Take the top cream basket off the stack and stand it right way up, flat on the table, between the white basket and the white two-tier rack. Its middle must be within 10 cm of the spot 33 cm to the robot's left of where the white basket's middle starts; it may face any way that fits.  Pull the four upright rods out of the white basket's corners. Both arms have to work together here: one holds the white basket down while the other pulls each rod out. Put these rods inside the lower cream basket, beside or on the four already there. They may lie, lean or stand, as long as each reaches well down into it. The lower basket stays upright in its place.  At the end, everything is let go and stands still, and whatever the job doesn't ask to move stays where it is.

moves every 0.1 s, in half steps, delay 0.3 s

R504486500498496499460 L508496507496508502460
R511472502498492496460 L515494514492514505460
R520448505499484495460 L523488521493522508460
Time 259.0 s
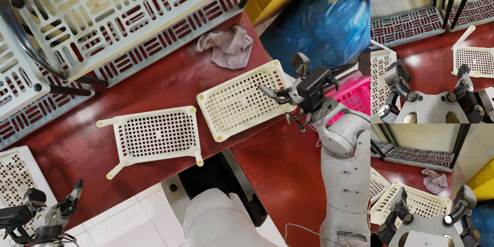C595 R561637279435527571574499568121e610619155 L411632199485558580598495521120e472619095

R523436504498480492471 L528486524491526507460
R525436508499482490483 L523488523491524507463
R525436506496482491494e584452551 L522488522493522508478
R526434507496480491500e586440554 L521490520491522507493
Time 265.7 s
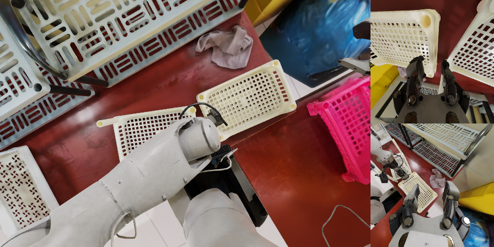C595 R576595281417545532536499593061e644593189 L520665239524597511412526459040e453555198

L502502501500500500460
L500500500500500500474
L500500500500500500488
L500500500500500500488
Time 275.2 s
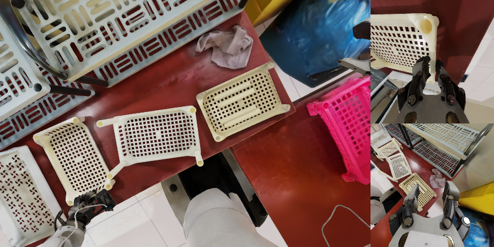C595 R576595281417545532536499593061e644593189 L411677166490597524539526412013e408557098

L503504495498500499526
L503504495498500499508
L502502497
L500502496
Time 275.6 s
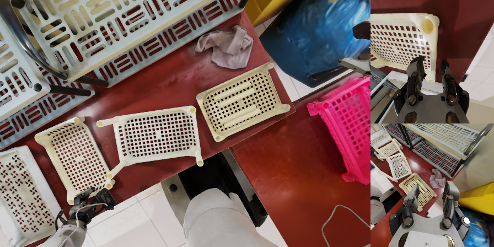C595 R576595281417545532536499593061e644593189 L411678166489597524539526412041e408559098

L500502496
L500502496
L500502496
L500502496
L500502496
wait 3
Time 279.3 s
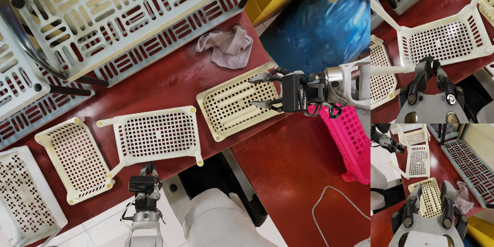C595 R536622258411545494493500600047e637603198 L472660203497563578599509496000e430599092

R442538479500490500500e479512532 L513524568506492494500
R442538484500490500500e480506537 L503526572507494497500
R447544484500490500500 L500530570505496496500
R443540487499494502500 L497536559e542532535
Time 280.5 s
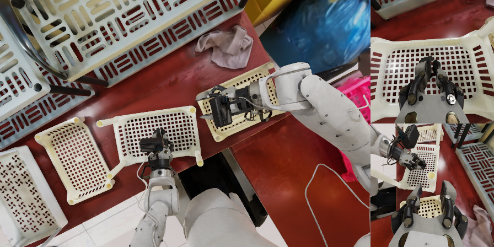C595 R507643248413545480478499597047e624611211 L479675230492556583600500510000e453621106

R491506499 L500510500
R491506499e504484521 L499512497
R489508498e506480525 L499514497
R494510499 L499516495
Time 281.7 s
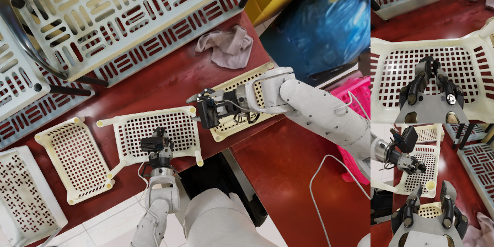C595 R501646246413545480477499597047e623608218 L479676231492554584600500509000e454621107

L498518492
L498518492
R499500497500500500460 L498518492
R499500495500500500460 L498518492
R499500495500500500467 L498518492
R499500495500498500481e503494507 L498518492
R500484496500498500481e507486511 L498518492
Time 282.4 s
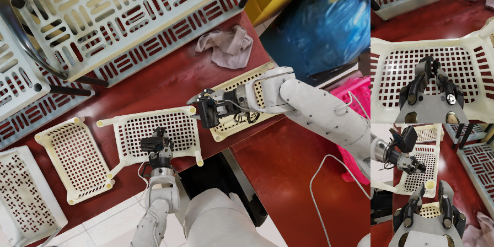C595 R501647247413545480478499597027e623608218 L479676231492554584600500509000e454621107

R500470496500498500481 L498518492
R498444496 L498518492
R494422499 L499520490
R499446502 L499520490
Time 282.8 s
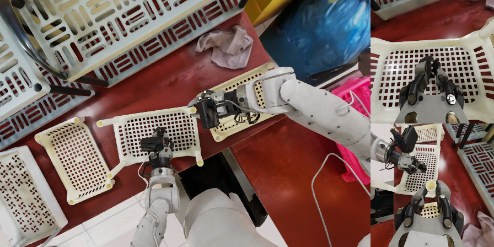C595 R502646246413546480477500597020e624606219 L479676231492553584600500509000e454621107

R499472502 L498518492
R500492500 L498518492
R500496500 L499518490
L499518490
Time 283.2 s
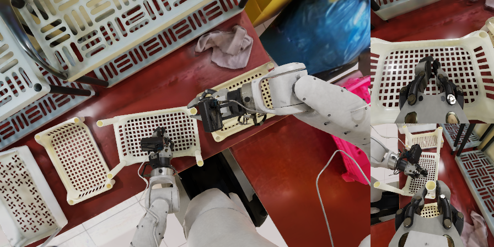C595 R501635246413545479477500597020e626603221 L479676231492553584600500509000e454621107

L498518492
L498518492
L499518490
L499518490
L498518492
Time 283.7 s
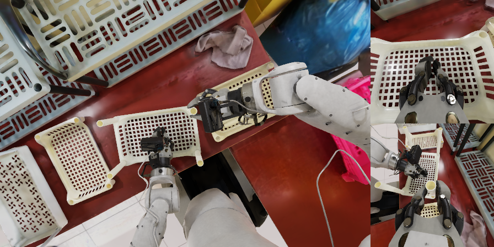C595 R501634246413545480477499597020e626602222 L479676231492553584600500509000e454621107

L498518492
R508506498502500492490 L499518490
R516512496505498484490 L499518490
R525516494508496475490 L499518490
R532522494511496467490 L498518492
R533522492512494465490 L498518492
R533522492512494465490 L499518490
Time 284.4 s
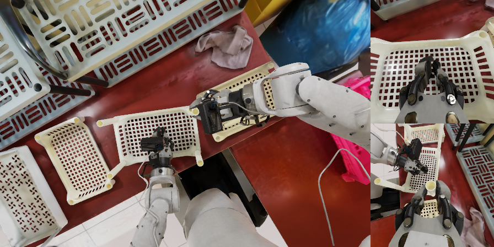C595 R504636246418553480476499597020e626601223 L479676231492553584600500509000e454621107

R535522493514494464490 L499518490
R536522491514494464490 L499518490
R532522489512494465490 L499518490
R530522490511494467490 L498518492
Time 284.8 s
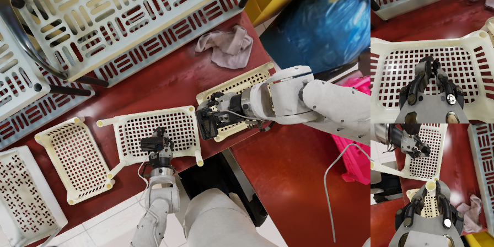C595 R512643244436575484472497596020e625598227 L479676231492553584600500509000e454621107

R530522490512494465490 L498518492
R532522489512494465490 L499518490
R530524490512494465490e469488533 L499518490
R533526492512494465490e471450555 L498518492
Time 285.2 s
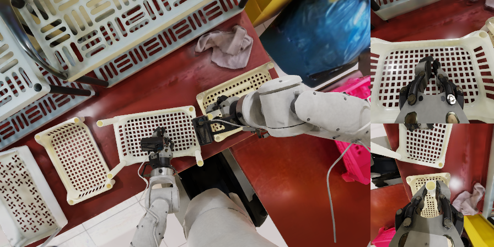C595 R520648243459591490468497595020e621598231 L479676231492553584600500509000e454621107

R537530497514494464490 L498518492
R543534502515494463490 L499518490
R539542505512494465490e451438554 L499518490
R534544509510494471490e452454541 L498518492
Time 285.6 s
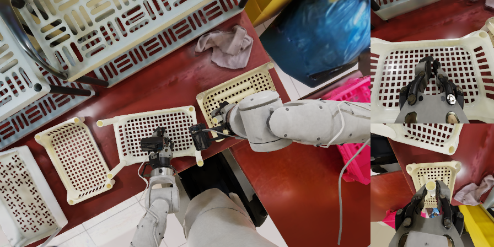C595 R528654241484599496464498593020e614594238 L479676231492553584600500509000e454621107

R523532509508496479490 L499518490
R515528507504498489490 L499518490
R510530506504500493490 L498518492
R510530503e483484513 L498518492
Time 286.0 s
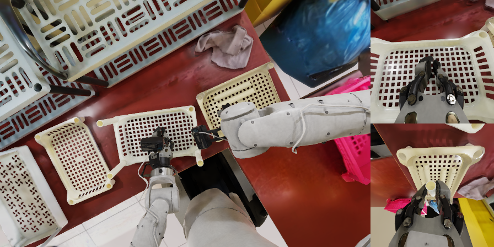C595 R536663241507600504461499592020e606584248 L479676231492553584600500509000e454621107

R507524500500498496490e481474516 L499518490
R508514507 L499518490
R504514505502500497490 L499518490
R502510504 L499518490
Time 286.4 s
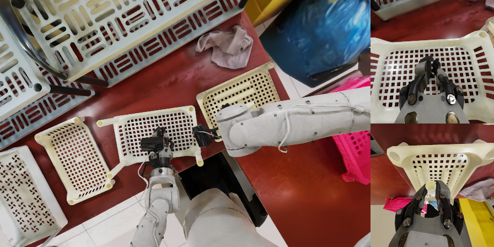C595 R538668242511599506460499592020e603583249 L479676231492553584600500509000e454621107

R502512501e483474513 L498518492
R500514500e479470515 L499518490
R503512507 L499518490
R501508503501500498521 L498518492
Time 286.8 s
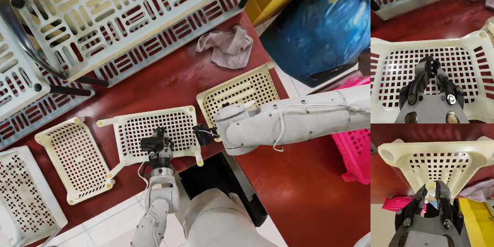C595 R538671242513599507460499592020e601581250 L479676231492553584600500509000e454621107

R501504503500500500521e485480510 L499518490
R500502500498500499517e488480509 L499518490
R501498505 L499518490
L499518490
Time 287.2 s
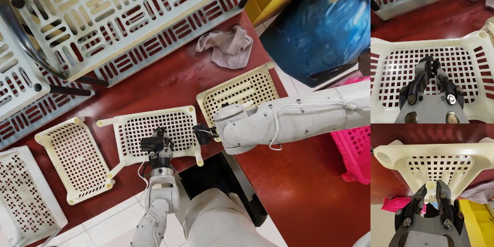C595 R538673242513599507460499591029e599578252 L479676231492553584600500509000e454621107

L499518490
L499518490
L498518492
L499518490
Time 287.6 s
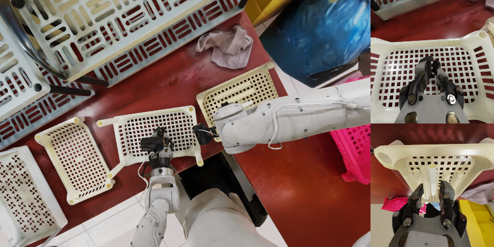C595 R539673242514599507459499591040e598575253 L479676231492553584600500509000e454621107

L499518490
L499518490
R500486500500500504506 L499518490
R500472500497500510506 L499518490
R492448490491500523500 L499518490
R486430485486500531500e575458480 L499518490
R482436473486500536500e578466472 L499518490
R478450466487502537500 L498518492
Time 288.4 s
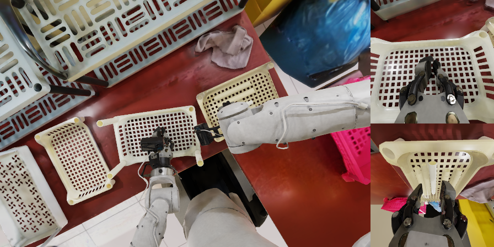C595 R539669242509599504459500591045e602573252 L479676231492553584600500509000e454621107

R476462458486500536500 L499518490
R476466458485500537500 L499518490
R477468456483500536500 L499518490
R478468454484500535500 L499518490
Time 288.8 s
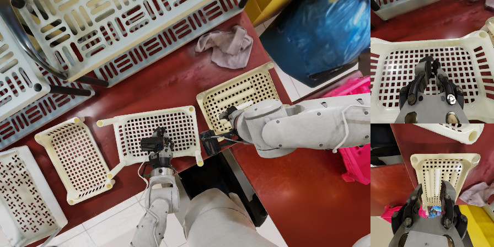C595 R534657235484598493459500591045e617568246 L479676231492553584600500509000e454621107

R477468453486502536500 L499518490
R478468452483502536500 L498518492
R478472452483500536500 L499518490
R477476453484500535500 L499518490
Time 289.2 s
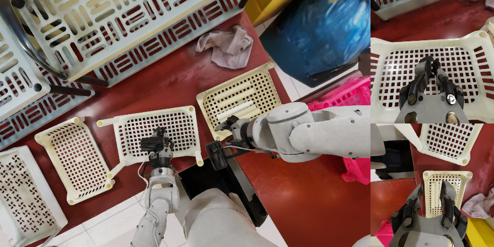C595 R528650226458589482459499591045e628568238 L479676231492553584600500509000e454621107

R471484452482500534500 L499518490
R464490451482500534500 L499518490
R464504459485500528500 L499518490
R466512468489500522500 L499518490
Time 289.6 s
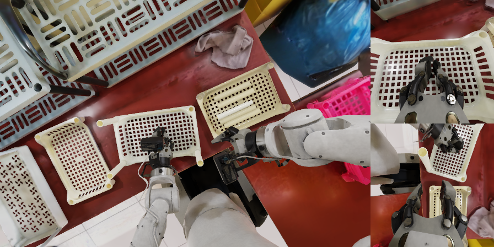C595 R522644217436572472459499591045e635568231 L479676231492553584600500509000e454621107

R471512475491500515500 L499518490
R481508481494498510500e489522507 L498518492
R484510488496500507500e491522504 L499518490
R483510490496500507500 L499518490
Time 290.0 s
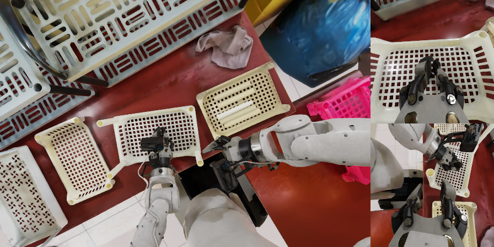C595 R514643210423555467460499591045e633571233 L479676231492553584600500509000e454621107

R485508491496500507500 L499518490
R487506494499500506500 L499518490
R488508493500500504500 L499518490
R488508493498500503500 L499518490
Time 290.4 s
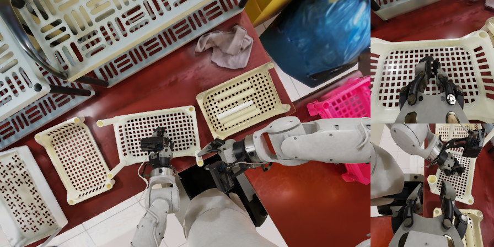C595 R511645207421549464459500591045e631575235 L479676231492553584600500509000e454621107

R489506491497500505500 L499518490
R493504496 L499518490
R498504496 L499518490
L499518490
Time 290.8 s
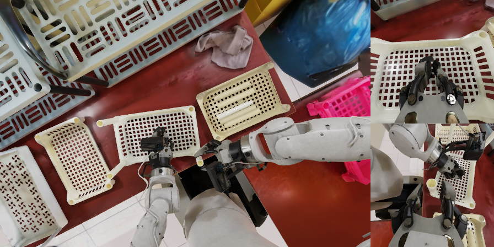C595 R508646206419546464459499591045e628577236 L479676231492553584600500509000e454621107

L498518492
L499518490
L499518490
L499518490
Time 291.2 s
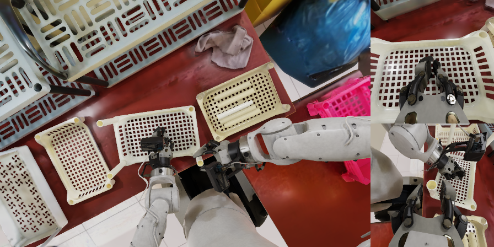C595 R508647205418545464459500591045e628577237 L479676231492553584600500509000e454621107

L499518490
L499518490
R500500500500500500460 L499518490
R500500500500500500460 L499518490
R500500500500500500468 L499518490
R500500500500500500481 L499518490
R500500500500500500481 L499518490
R500500500500500500481 L499518490
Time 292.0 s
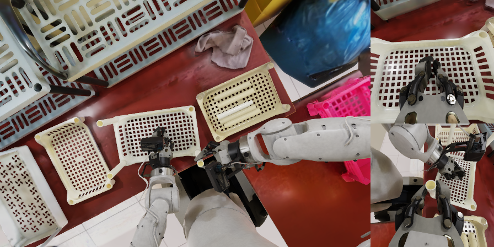C595 R508647205418545464459500591020e628577236 L479676231492553584600500509000e454621107

R500486500 L499518490
R500470500 L499518490
R498444499 L499520490
R497424498 L497520489
R499446502 L499518490
R498470503 L499518490
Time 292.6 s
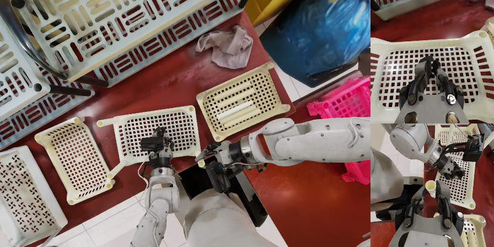C595 R508644206419546464460500591020e629576236 L479676231492553584600500509000e454621107

R499488502 L497518489
R500494500 L499518490
R500496500 L499518490
L499518490
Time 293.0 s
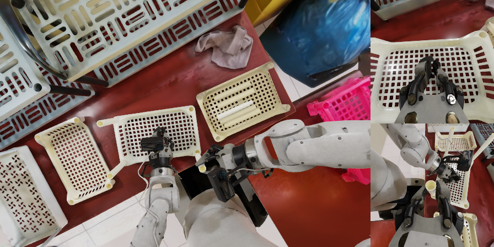C595 R508635206418545464459500591020e632573234 L479676231492553584600500509000e454621107

L499518490
L499518490
L499518490
L499518490
L496518491
L499518490
R508506507502500492490 L499518490
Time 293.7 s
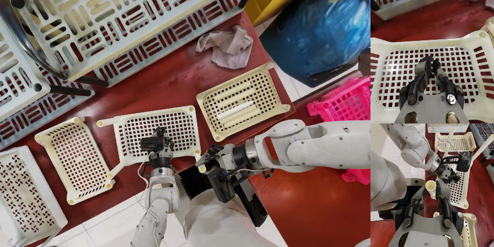C595 R508634206418545464459500591020e632573234 L479676231492553584600500509000e454621107

R513510513507500485490 L498518492
R522514525512500477490 L499518490
R528518531514500469490 L497518489
R529516536518500466490 L497518489
R529516534518498466490 L499518490
R529516534518500466490 L499518490
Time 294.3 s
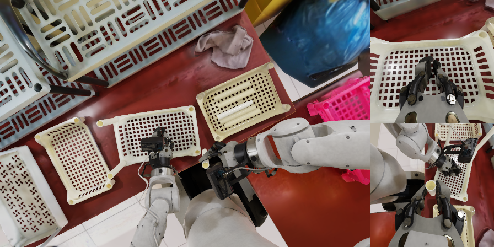C595 R512638209426559467459501591020e632571234 L479676231492553584600500509000e454621107

R529516534518500466490 L499518490
R529516534517498468490 L499518490
R528518535515498467490 L497518489
R529520536516500465490 L499518490
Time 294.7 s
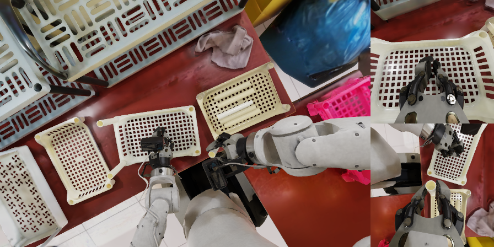C595 R519643216445580476460500592020e629570237 L479676231492553584600500509000e454621107

R529518536518500466490e457514528 L499518490
R530520535516500465490e456516527 L497518489
R528524531514500464490 L499518490
R530528532516500465490 L499518490
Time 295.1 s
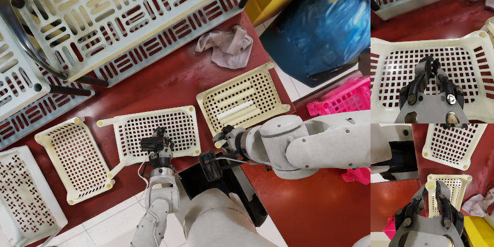C595 R527647223468594486459500591020e622569243 L479676231492553584600500509000e454621107

R533532534516500465490 L499518490
R534542530514500469490 L499518490
R527546521510500476490e452492522 L499518490
R522538511506500483490e459482517 L497518489
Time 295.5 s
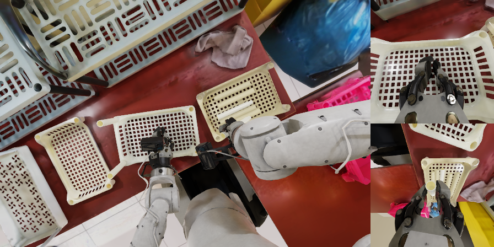C595 R534652230494600498459500591020e612571248 L479676231492553584600500509000e454621107

R516530512506500490490 L496518491
R511530509504500493490 L499518490
R510528503 L499518490
R506524501500500496490e475482511 L499518490
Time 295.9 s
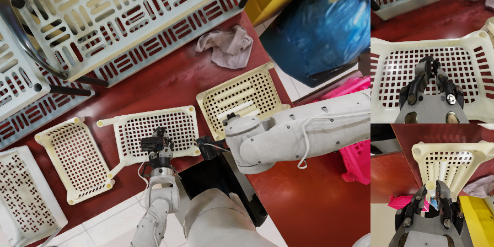C595 R539660234509599504459500591020e603571252 L479676231492553584600500509000e454621107

R506520501e471474513 L499518490
R505514508 L499518490
R504512505504500498490 L499518490
R502514504 L499518490
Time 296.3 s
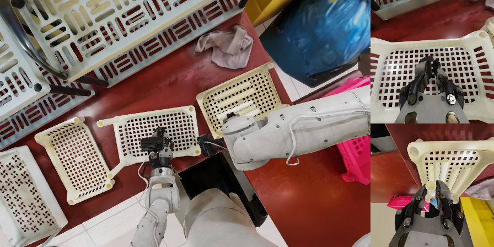C595 R541665235512599505459500591020e600570253 L479676231492553584600500509000e454621107

R502516501e480484506 L499518490
R502512501e477478507 L499518490
R501504505501500498521 L499518490
R501504503500500500521 L497518489
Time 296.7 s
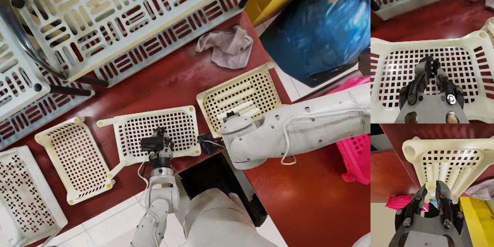C595 R542667235513599507459499591020e598568254 L479676231492553584600500509000e454621107

R499504502500500500516 L499518490
Re492492502 L499518490
Re492492502 L499518490
L499518490
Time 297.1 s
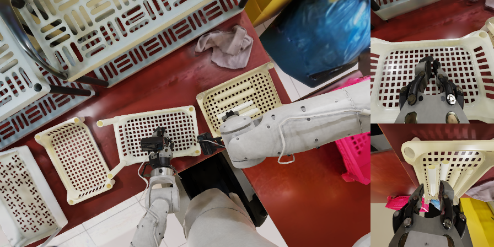C595 R542668235513599506459500591038e595566255 L479676231492553584600500509000e454621107

L497518489
L497518489
L499518490
L499518490
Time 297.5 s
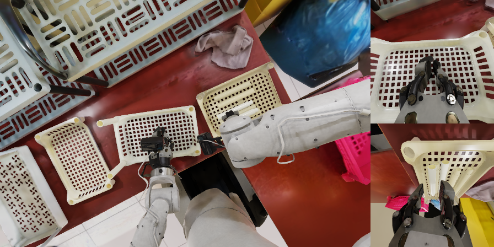C595 R542669236514599507459500591039e595565255 L479676231492553584600500509000e454621107

R500484500498500503507 L499518490
R500470500496500507507 L499518490
R484438495493500519500 L497518489
R468414490488500528500 L499518490
R439410484487500534500 L499518490
R417418478486500538500 L499518490
R409424473485498537500 L499518490
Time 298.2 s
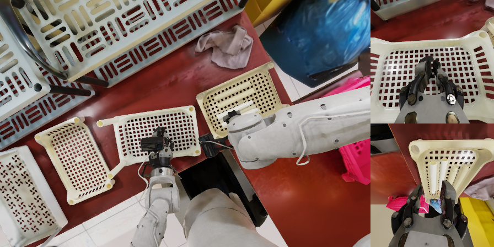C595 R540660234505600501459501591046e602561254 L479676231492553584600500509000e454621107

R409426473486498536500 L499518490
R413432473487498534500 L499518490
R419436475488498532500e502512501 L497518489
R428450476488498528500e493518503 L499518490
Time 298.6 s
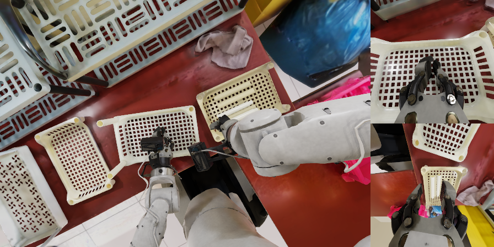C595 R523644229479597490459501591046e608557251 L479676231492553584600500509000e454621107

R435464477488498523500 L499518490
R437474476490498520500 L499518490
R435476477491500518500 L499518490
R436482475492500516500 L499518490
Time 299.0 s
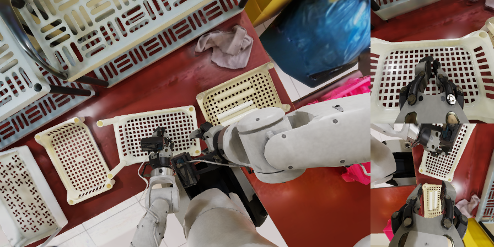C595 R507632224459589481457500591046e607559251 L479676231492553584600500509000e454621107

R434486474492498516500 L499518490
R434494474492498516500e459534510 L497518489
R433498476493500515500e455540508 L497518489
R433504471493500512500 L499518490
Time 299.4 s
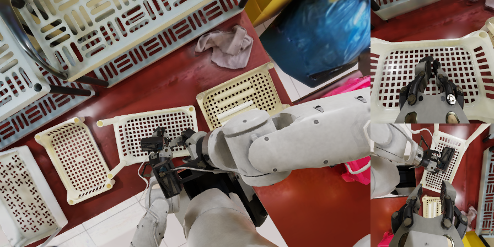C595 R493627219448581475457500590046e601561254 L479676231492553584600500509000e454621107

R432508469493498512500 L499518490
R433512471496498511500 L499518490
R435514472497498510500 L499518490
R435514472495498509500 L499518490
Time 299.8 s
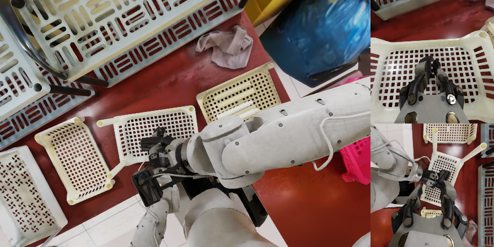C595 R479627214440574471457500590046e591566255 L479676231492553584600500509000e454621107

R435514472494500510500e449546492 L499518490
R435518472496500511500e451552489 L499518490
R435520468494500510500 L497518489
R438526472496500507500 L499518490
